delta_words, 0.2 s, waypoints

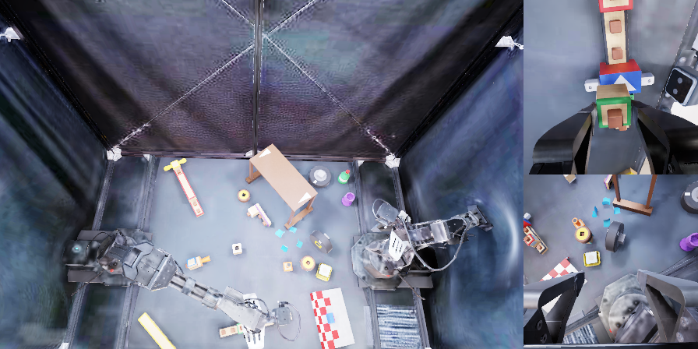R 373 991 248, -52 85 12, 49 17 85, 61. L 1 1154 17, -2 100 0, 17 0 -99, 31. Camera 1245, 3 91 42, 100 -3 0

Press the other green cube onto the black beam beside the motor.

R right 0 tipaway 0 L right 37 down 10 near 2 ccw 2 tipright 1 close 13
